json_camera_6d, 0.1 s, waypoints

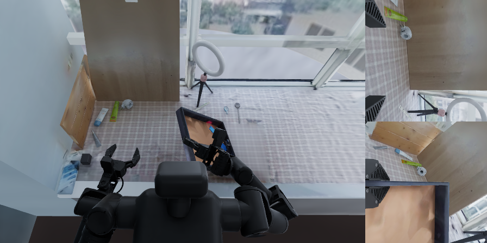R 17 91 1079, -57 -30 77, 74 21 63, 9. L -280 120 1127, 17 -66 73, 99 15 -9, 108. Camera 1215, 2 -53 -85
{"right": {"position": [0.017, 0.091, 1.079], "rotation": [0.353, -0.930, -0.099, 0.744, 0.215, 0.633], "gripper": 0.009}, "left": {"position": [-0.280, 0.120, 1.127], "rotation": [0.048, -0.736, -0.676, 0.985, 0.147, -0.090], "gripper": 0.108}}

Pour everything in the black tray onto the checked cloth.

{"right": {"position": [-0.001, 0.063, 1.052], "rotation": [0.386, -0.921, -0.054, 0.665, 0.237, 0.708], "gripper": 0.000}, "left": {"position": [-0.280, 0.120, 1.128], "rotation": [0.048, -0.736, -0.676, 0.985, 0.147, -0.090], "gripper": 0.108}}
